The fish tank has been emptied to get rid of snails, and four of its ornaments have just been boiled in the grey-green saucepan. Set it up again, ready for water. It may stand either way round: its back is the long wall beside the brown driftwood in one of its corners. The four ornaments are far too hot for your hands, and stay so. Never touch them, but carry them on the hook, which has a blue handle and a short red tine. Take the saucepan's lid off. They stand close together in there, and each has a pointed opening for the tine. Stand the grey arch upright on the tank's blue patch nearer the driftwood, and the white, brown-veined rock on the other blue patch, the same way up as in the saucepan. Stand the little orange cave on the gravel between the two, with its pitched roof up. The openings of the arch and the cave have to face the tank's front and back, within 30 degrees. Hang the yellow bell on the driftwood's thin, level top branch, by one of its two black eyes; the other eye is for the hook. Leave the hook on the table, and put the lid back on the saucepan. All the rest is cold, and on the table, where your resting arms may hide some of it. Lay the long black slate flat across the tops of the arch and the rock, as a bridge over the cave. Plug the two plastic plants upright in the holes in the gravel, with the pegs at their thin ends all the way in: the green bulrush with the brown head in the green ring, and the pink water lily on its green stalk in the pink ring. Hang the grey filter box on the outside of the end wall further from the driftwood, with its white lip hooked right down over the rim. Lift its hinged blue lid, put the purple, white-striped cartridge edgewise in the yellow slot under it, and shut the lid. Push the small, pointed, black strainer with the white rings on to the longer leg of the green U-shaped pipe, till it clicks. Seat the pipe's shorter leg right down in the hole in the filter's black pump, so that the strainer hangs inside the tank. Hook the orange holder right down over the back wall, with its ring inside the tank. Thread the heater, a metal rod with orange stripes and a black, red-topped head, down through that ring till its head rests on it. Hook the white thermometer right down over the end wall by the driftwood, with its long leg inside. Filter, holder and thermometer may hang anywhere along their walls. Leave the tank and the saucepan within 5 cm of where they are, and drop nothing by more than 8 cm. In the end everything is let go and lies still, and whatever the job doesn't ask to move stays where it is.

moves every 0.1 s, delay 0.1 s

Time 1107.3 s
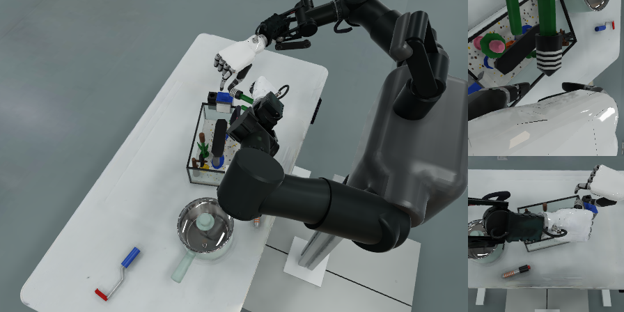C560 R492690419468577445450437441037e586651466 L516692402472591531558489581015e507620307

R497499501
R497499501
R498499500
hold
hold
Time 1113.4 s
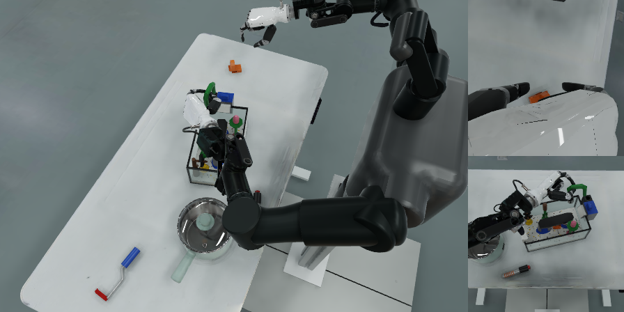C560 R510701483457586471410461518038e616649470 L478696421529524593406491532015e508670308

L494507508502497493491
L497506506501498496491
L498507504501498497491
L498505504501498497491
L498505503501499497491
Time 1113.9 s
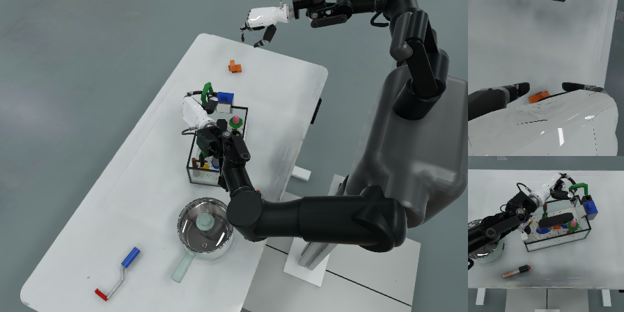C560 R510701483457586471410461518038e616649470 L475701424526520594404500527015e510673312

L498505504501499497491
L497505504501499497491
L500503503
L500500502
hold
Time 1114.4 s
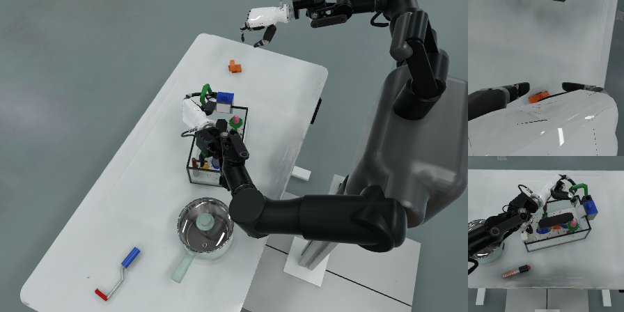C560 R510701483457586471410461518038e616649470 L474703425526518595403503526015e511674315

L501498501
L501498501
L500498501
hold
hold
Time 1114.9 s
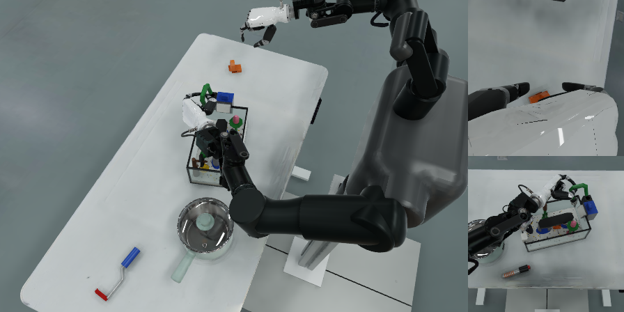C560 R510701483457586471410461518038e616649470 L474703426526518595403503526015e511673315

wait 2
L503500505493499503491
L505501510487499506491
L508499514485501508491
L507499513484501508491
L506505511488500506491
L504511508492500504491
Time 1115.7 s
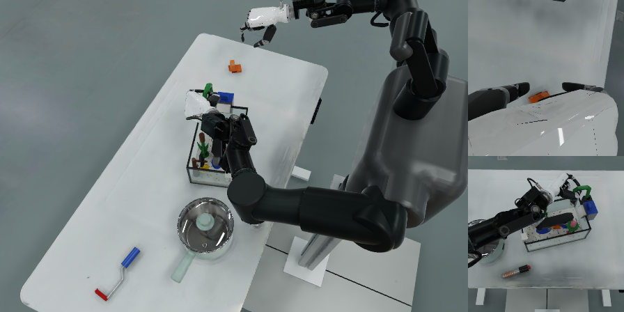C560 R510701483457586471410461518038e616649470 L476705430522541589403499524015e510667321

L502516503496500502491
L501514501
L501511499
L501510499
L500509499
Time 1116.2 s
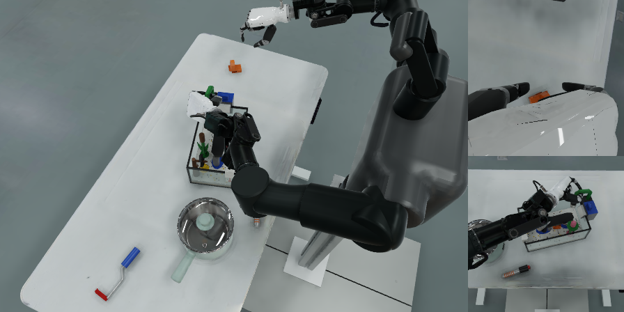C560 R510701483457586471410461518038e616649470 L477710431520546587403497524015e511668325

L501511499
L501510499
L501508499
L500508499
L500509500
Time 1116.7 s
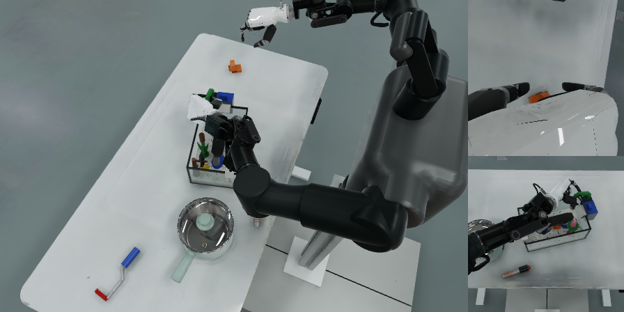C560 R510701483457586471410461518038e616649470 L477713431520545587403497524015e512669325

L501508500
L501505499
L501504499
L501504499
L501504499
L501504499
L501504499
L501504499
L501504499
L501504499
L501504499
L501504498
L501504498e498496500
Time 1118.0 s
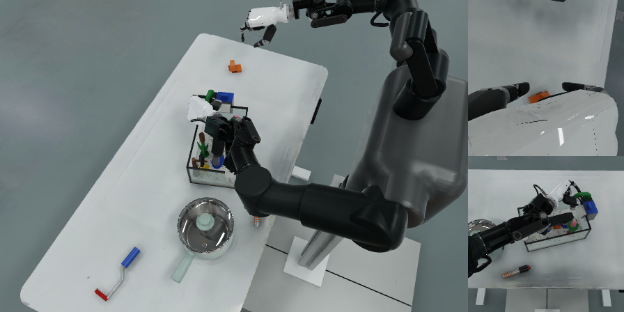C560 R510701483457586471410461518038e616649470 L477714432520545587403497524015e513670326

L501504499e498496500
L501503499
L501503499
L501503499
L501503499499500499523
L501503499499500499523
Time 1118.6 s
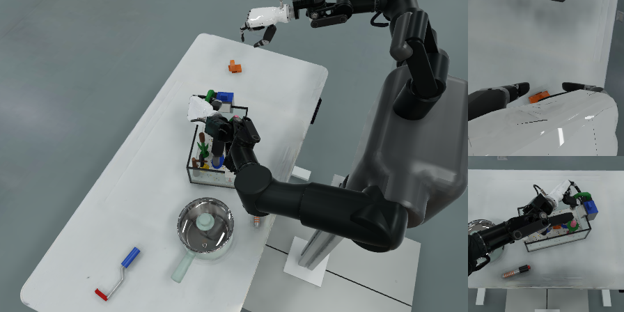C560 R510701483457586471410461518038e616649470 L477715432520545587403497524015e513669326

L501503499499500500514
L500499500500500500505
hold
hold
L499498500
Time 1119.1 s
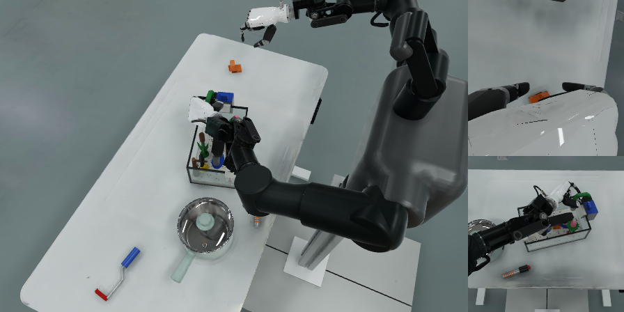C560 R510701483457586471410461518038e616649470 L477716431521546586403498524026e513669326

L499486500
L499474500
L497467500
L498467500
L498479500
L498492500
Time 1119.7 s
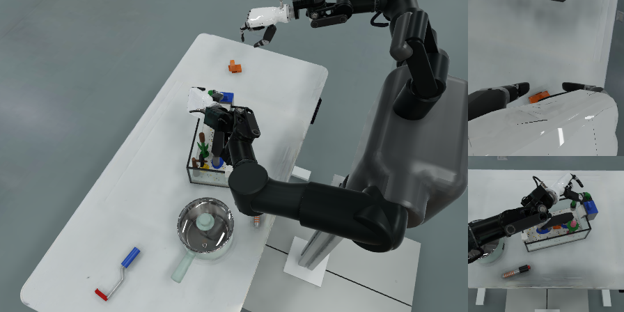C560 R510701483457586471410461518038e616649470 L477704431521546586403498524026e509663324

hold
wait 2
L497499497501500501500e499501497
L488498489502500502500e497504489
L476496477503500504500e496508478
L465496463503499506500e495512467
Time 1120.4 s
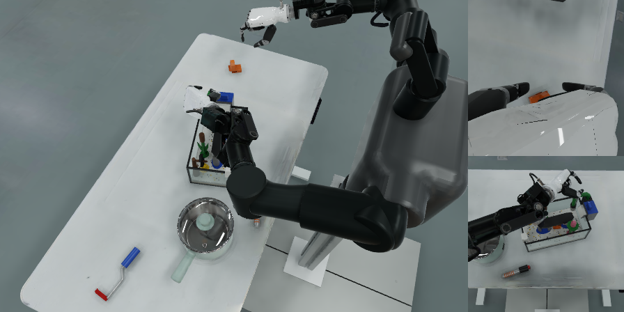C560 R510701483457586471410461518038e616649470 L474702429520545587403495525026e508663320

L456497448502499509500e497514457
L452498433501499511500e499514449
L451500419499498513500e504512442
L454503407495498515500e509510438
L460505397490498516500e515506436
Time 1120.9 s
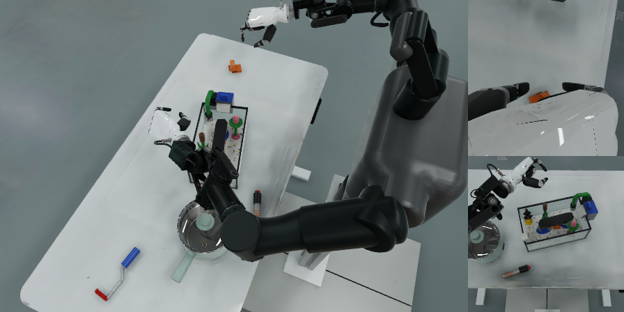C560 R510701483457586471410461518038e616649470 L452699399511546588407474525026e508669297

L469507392486499516500e520500437
L478508390482500515500e524494439
L488508392478500513500e527488445
L496506398476501511500e527483451
L502504407476502509500e526480459
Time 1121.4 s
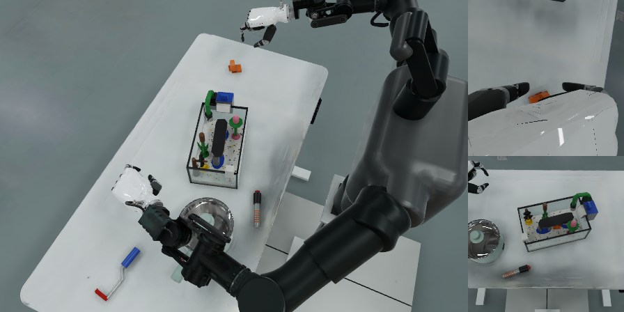C560 R510701483457586471410461518038e616649470 L439701348496571571418458538026e517667268

L505502419477501506500e523479468
L507500434480501504500e519481476
L507499451484501502500e514485483
L504500471490500501500e508490491
L502500489496500500500e503496497
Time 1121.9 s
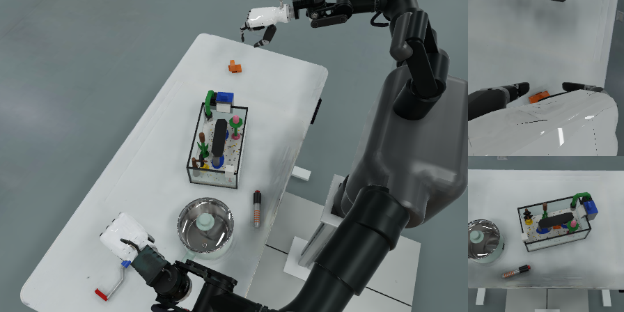C560 R510701483457586471410461518038e616649470 L440701314490589544423465553026e526659254

L501500498
hold
hold
hold
R495500502498502502500e497504500
R481499507492509507500e490514499
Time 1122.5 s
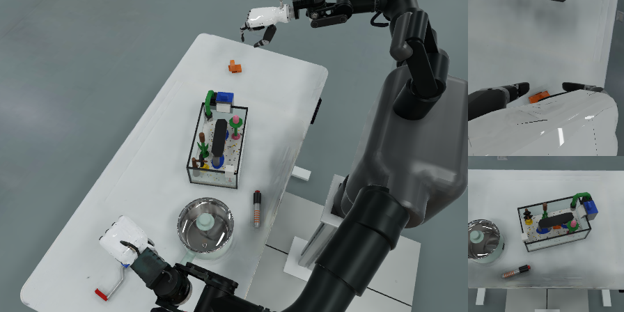C560 R510701483457585471410461519038e615651470 L440701313490590542423466554026e527658253

R467501513483518513500e482528496
R462510519475526515500e476540492
R468527525468533514500e473548486
R480547526464537511500e473551480
R495567519462537506500e476549475
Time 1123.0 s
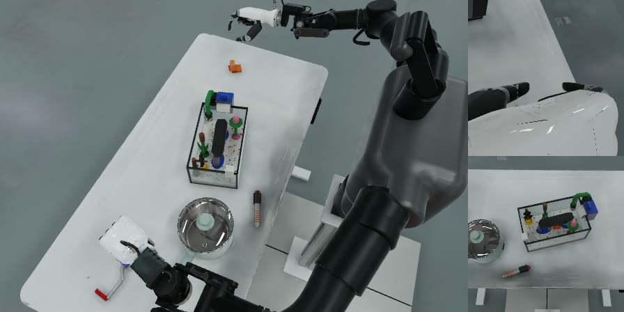C560 R496704497424558471442459571038e606665467 L440701313490590542423466554026e527658253

R506576508464534502500e480542473
R512570498471527499500e485533476
R509548493481516498500e491521483
R503522493492506499500e496509492
R500506496
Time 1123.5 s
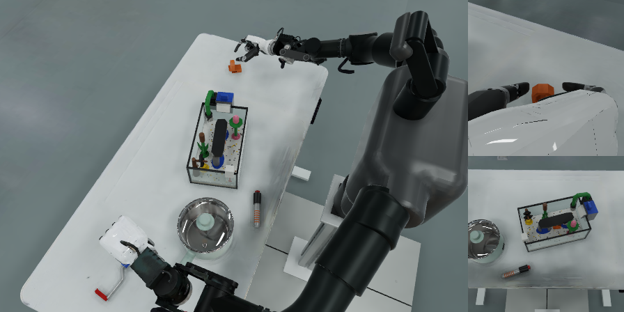C560 R499732501411544487486499599038e598682457 L440701313490590542423466554026e527658253

hold
hold
hold
R498504499500499500506
R497508498500499500506
R496508498500500500505
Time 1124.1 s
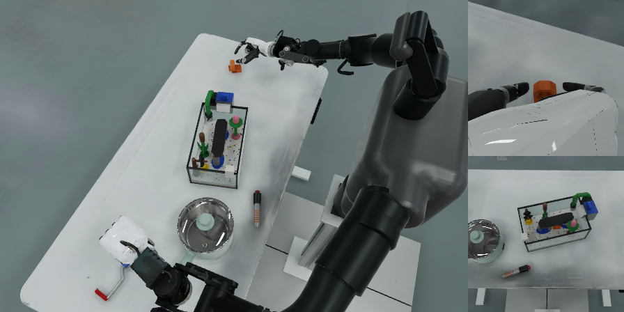C560 R499734501411544487486500599040e597682456 L440701313490590542423466554026e527658253

R495506498
R495505498
R496505498
R496504498
R496503499
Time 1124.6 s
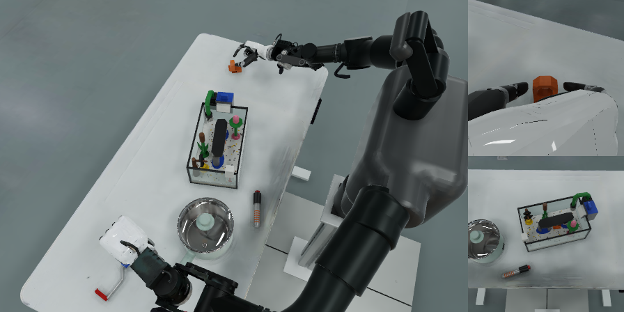C560 R498738500411544488486500599041e594684454 L440701313490590542423466554026e527658253

R496503499
R497503499
R497503498
R497502498
R497502498
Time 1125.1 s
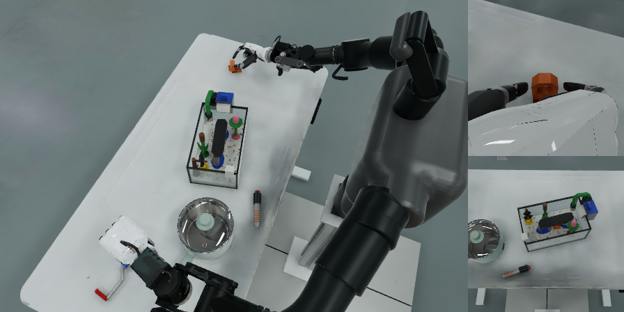C560 R497740500411544488486500599041e593685453 L440701313490590542423466554026e527658253

R497502499
R497501499
R497501499
R497501499
R497501499
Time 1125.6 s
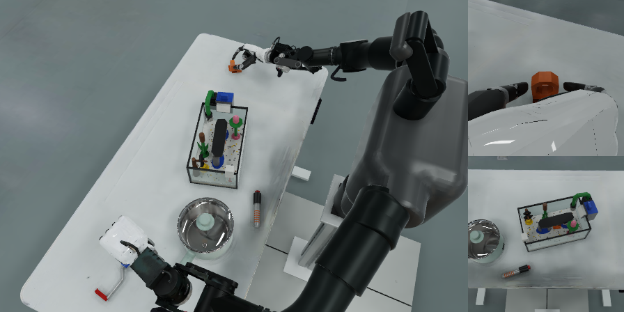C560 R497741500411544488486500599041e591685452 L440701313490590542423466554026e527658253

R497501499
R498501499
R498501499
R497501499
R497501499
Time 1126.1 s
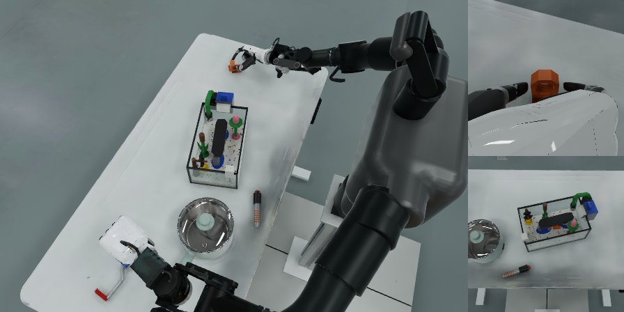C560 R496742500411544488486500599041e590685451 L440701313490590542423466554026e527658253

R497501498
R498500499500499500460
R498499499500499500460
R498499500500499500475
R499499500500500500475
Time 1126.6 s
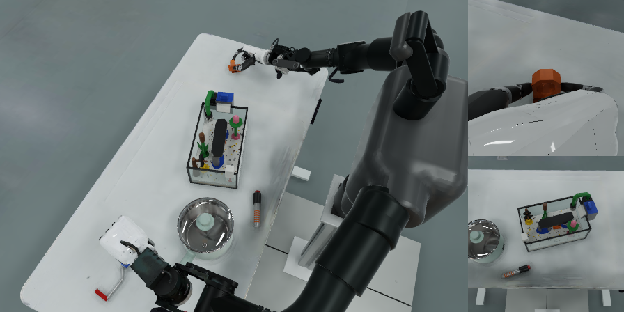C560 R496743500411544487486500599031e589685451 L440701313490590542423466554026e527658253

R499499500500500500475
hold
hold
hold
hold
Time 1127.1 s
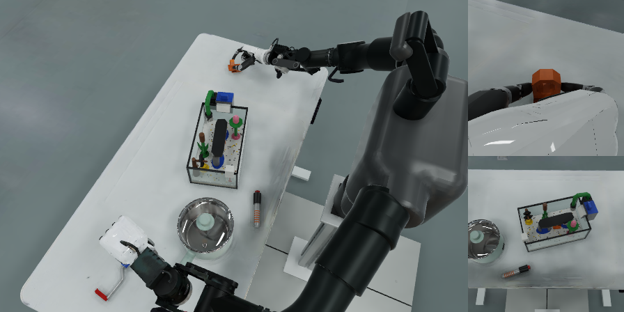C560 R496743500411544487485500599031e589685451 L440701313490590542423466554026e527658253

R495496497502498500490e499499501
R484484489507492500490e496495503
R468467478513485501490e493490505
R457451467520479502490e489484508
R451440454526473502490e486479510
R452434442531470503490e485474511
